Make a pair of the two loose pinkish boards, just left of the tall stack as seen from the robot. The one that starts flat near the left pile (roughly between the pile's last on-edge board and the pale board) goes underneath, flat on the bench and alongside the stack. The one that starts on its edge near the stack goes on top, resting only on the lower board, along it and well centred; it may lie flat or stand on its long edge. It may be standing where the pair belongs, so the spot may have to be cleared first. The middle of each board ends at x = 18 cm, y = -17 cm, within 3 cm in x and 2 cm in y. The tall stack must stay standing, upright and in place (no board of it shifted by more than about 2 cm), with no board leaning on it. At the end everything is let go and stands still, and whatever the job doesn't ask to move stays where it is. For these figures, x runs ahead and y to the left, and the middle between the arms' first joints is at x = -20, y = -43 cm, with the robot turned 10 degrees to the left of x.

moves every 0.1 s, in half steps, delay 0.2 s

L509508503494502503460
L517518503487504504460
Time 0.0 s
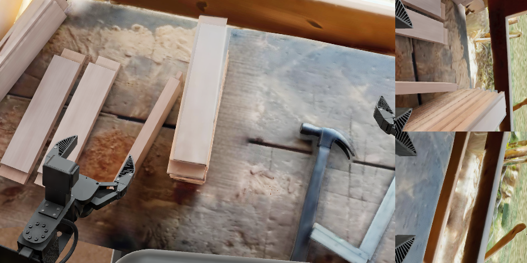C577 R608692318497557582600497506108e571653190 L458691292526556579594503466108e415624167

L531522513481508505460
L537526516477510508468e482560574
L528510520487508504484e484544560
L525508518488508504492
L524518510485506505500
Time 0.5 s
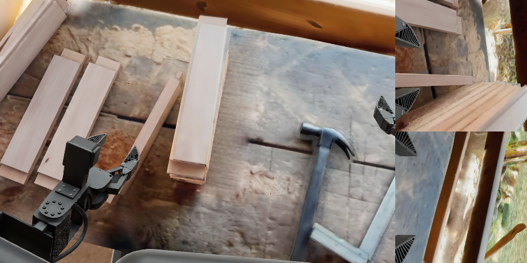C577 R608692318497557582600497506108e571653190 L463698293527570566592502460058e413633177

L525510516488506504500
L520508513490504504500
L514506510494502503500
L512506508494502501500
L513508504492504501500
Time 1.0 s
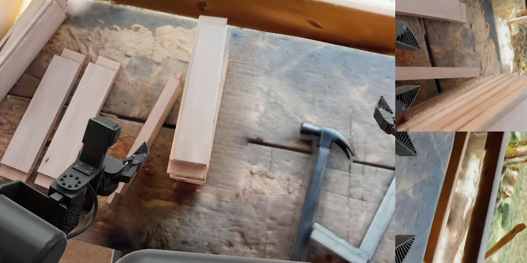C577 R608692318497557582600497506108e571653190 L468702294526578556590502456056e415642189

L513508506494504501500e500516535
L513508506494502501500
L507508505494502503500
L507502505
L505500503
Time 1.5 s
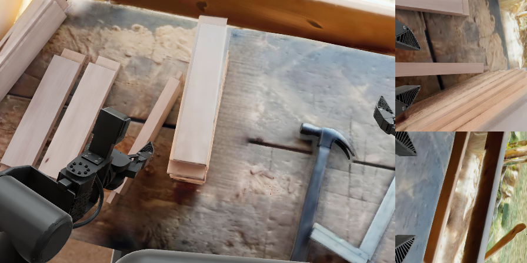C577 R608692318497557582600497506108e571653190 L470705295526582551589500454056e416645194

hold
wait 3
L503516504
L506530509
L504538513498498500500
L506534513
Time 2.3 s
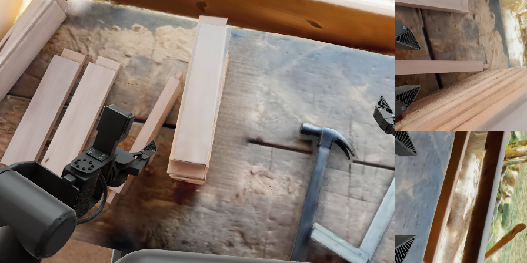C577 R608692318497557582600497506108e571653190 L471708296527582550589500454056e417646197

L506528513
L504524510
L503518508
L503514506
L501512506502498502500
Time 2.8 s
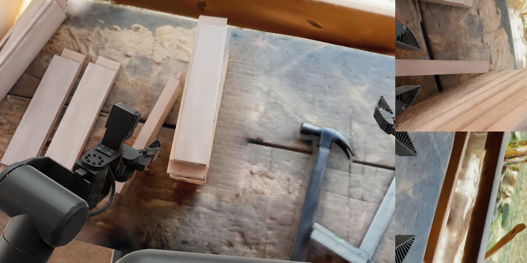C577 R608692318497557582600497506108e571653190 L472714298526583550589499455056e418647199

L501514506
L505514503e492500512
L503514506e490500514
L499508506
L498504502500500500460
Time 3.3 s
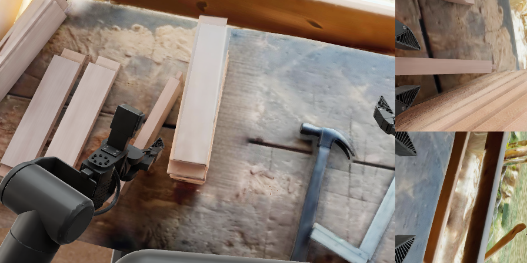C577 R608692318497557582600497506108e571653190 L473718300525582551590500455056e418648200

L498500500500500500460
L498498500500500500460
L498498500500500500473
L500500500500500500476
L500500500500500500476
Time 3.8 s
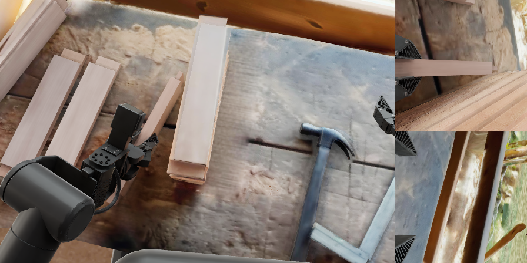C577 R608692318497557582600497506108e571653190 L473719300525583551590500456024e418648201

L500478500500500500476
L500456500
L478438487502494500490
L456434469504488499490
L444462455502486500490
L443486451500488500490
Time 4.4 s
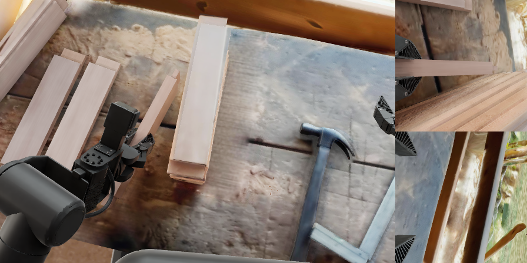C577 R608692318497557582600497506108e571653190 L470710297524583551590500457024e417646198

L443498451500488500490e473450436
L464498467500492500490e477464459
L460500466500492502490
L451494463502488500490
L441500449498488500490
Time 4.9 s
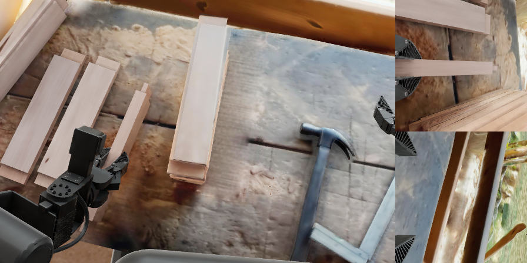C577 R608692318497557582600497506108e571653190 L458707286519583553594500466024e413637182

L460500466498492500490
L465510471500492502490
L465516473502492500490
L462524466498492502490e488460474
L467518473500492502490e487468482
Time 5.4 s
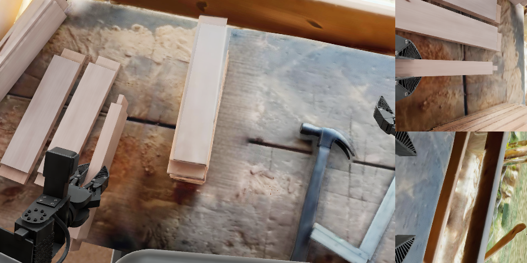C577 R608692318497557582600497506108e571653190 L448708278515582555597499474024e411627172

L479510483
L490516489
L496518501
L501516504
L501512506
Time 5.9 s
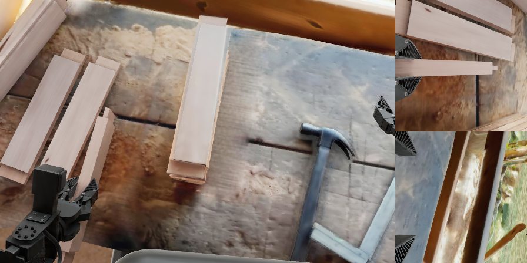C577 R608692318497557582600497506108e571653190 L442713272512583555598500478024e410621168

L501512506
L501512504
L501510506e489502510
L501508506e488502510
L501502504
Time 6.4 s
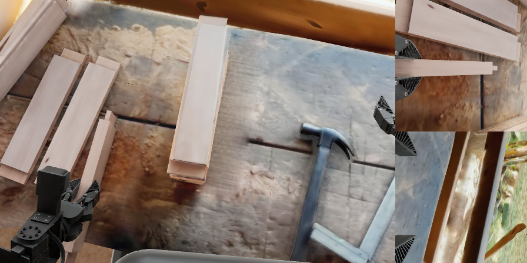C577 R608692318497557582600497506108e571653190 L442717272512583555598500478024e410622169

hold
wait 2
L500498502500500500527
L500498502500500500527
L498498502500500500523
L498498500500500500509
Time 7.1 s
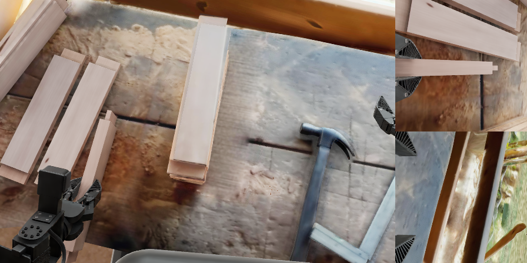C577 R608692318497557582600497506108e571653190 L443717273513583555598500478033e408622170

L498478500
L500458498
L489428506498500500536
L480410513496502503536
L462436537497504505527
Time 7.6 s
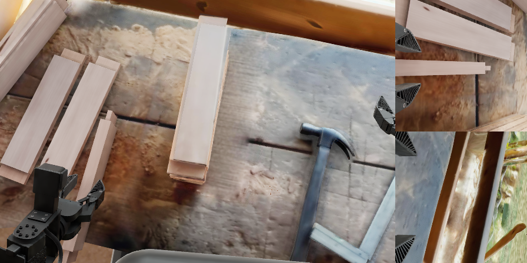C577 R608692318497557582600497506108e571653190 L442711273513583554597499478054e407621170

L449474549492506503510
L441486560493506505500
L459488543
L462494541498502502500
L454504542492504501500
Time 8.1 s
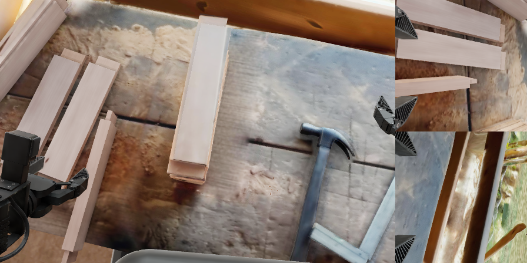C577 R608692318497557582600497506108e571653190 L433701282513587548596500473085e402625179

L440502557493504505500e451510581
L462498541494504503500e461498557
L460500537495504505500
L455504544492504503500
L444502554490504504500
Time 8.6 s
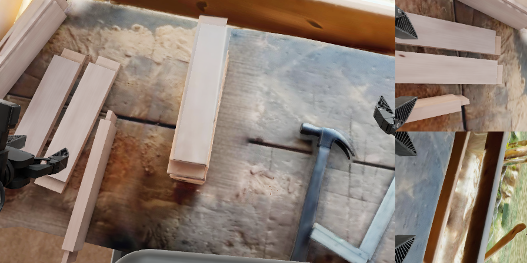C577 R608692318497557582600497506108e571653190 L423701291513590542595500469085e394627193

L463500536494504501500e461474555
L467504536496504503500e460466551
L463514531492504503500
L463512535492504501500
L470510529494502501500
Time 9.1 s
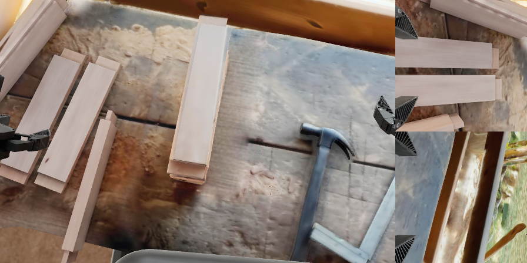C577 R608692318497557582600497506108e571653190 L413702302513592536594500466085e385623207

L477508522496502503500
L488512514e488482524
L494516511e491486518
L494518503
L496516503
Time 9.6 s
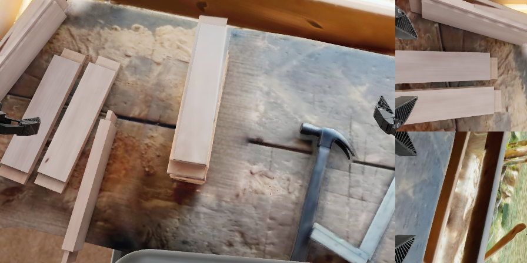C577 R608692318497557582600497506108e571653190 L407705308513594533593500464085e381619217

L495514507
L495514507
L497514507
L499510504
L498504500
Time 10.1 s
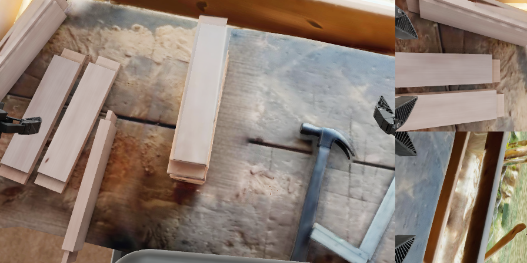C577 R608692318497557582600497506108e571653190 L406709309513594532593500464085e381618218

hold
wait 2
L501520506
L504540512
L510552512
L512552512
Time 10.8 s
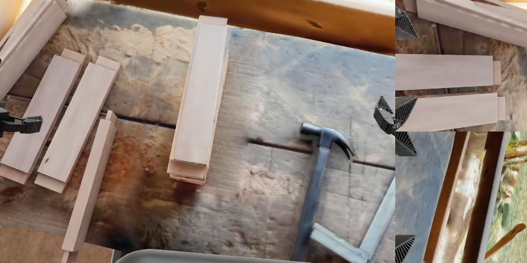C577 R608692318497557582600497506108e571653190 L406712311512594533593500464085e382620220

L512544510498498500500
L510536511
L508526511
L505522507
L505518505
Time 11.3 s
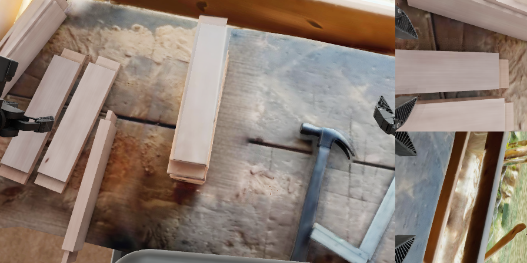C577 R608692318497557582600497506108e571653190 L408723314512594532593501464085e385625224

L507516503
L507514505
L505514505
L507516505
L506512501
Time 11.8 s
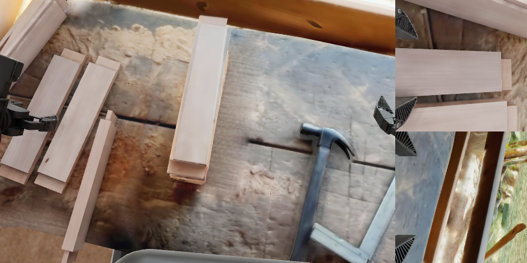C577 R608692318497557582600497506108e571653190 L408727315511594532593501464085e387627226

L506506499500500498460
L506504497500500498460
L502502498500500500460
L500502500500500500460
L500502498500500500460
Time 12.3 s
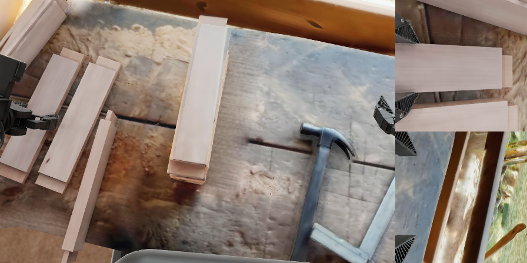C577 R608692318497557582600497506108e571653190 L409729316512594532593500464070e387627227

L500502498500500500460
L502480500
L504458497
L511418504
L513394506
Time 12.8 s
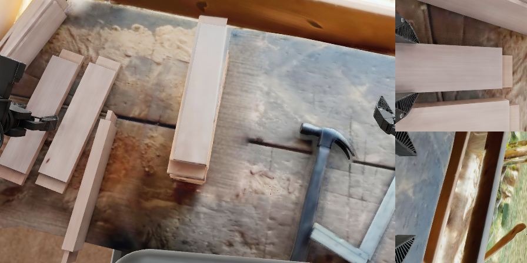C577 R608692318497557582600497506108e571653190 L409727314512594531594500465070e387627226

L541396514504500499490
L565408515504498499490
L586440520503496495490
L580466527506496497490
L581480523504496497490e540536532
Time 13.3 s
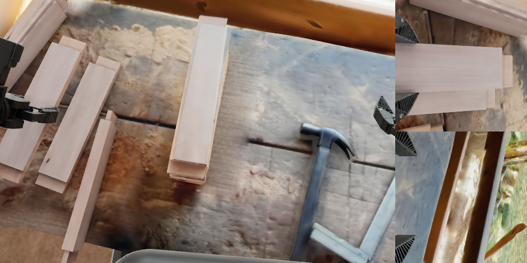C577 R608692318497557582600497506108e571653190 L418706314510595530594500466070e388628226

L560484516e511506527
L551490516502498498490
L559492514
L585490514501498496490
L555490515e516506522
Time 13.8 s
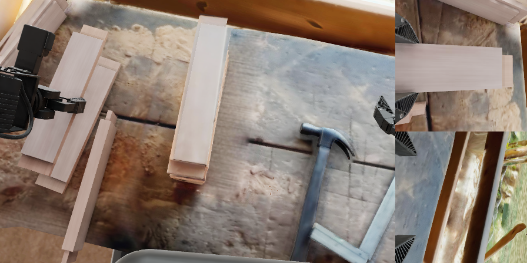C577 R608692318497557582600497506108e571653190 L433703317509594532595501470070e397637233

L557492513501496496490e502496522
L557492513
L583492511499498496490
L559492511
L555494511502498498490e496490525
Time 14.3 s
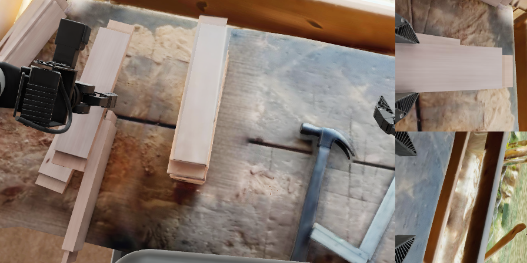C577 R608692318497557582600497506108e571653190 L449702319508594532596501473070e405641238

L565496514502496500490e499488533
L577498510500498500490
L556498507
L544520507e512502514
L536544510502498500490e515504508
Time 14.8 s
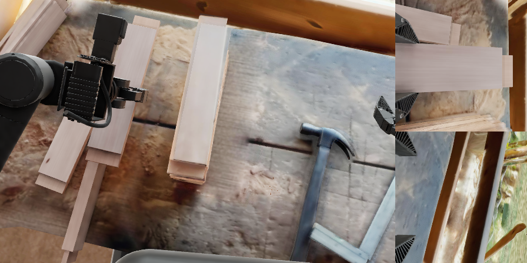C577 R608692318497557582600497506108e571653190 L464702321507594533597501476070e410643244

L543556505
L533560503
L514556502
L500548502
L504540497
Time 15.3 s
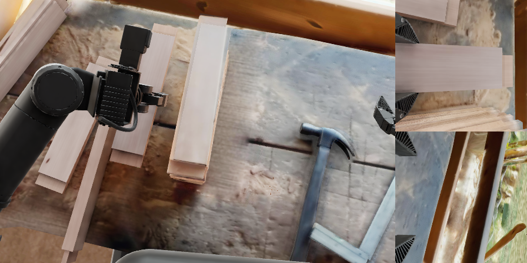C577 R608692318497557582600497506108e571653190 L471717323507594533597501477070e415645246

L506528497
L506522499
L506518501
L506516501
L507512503
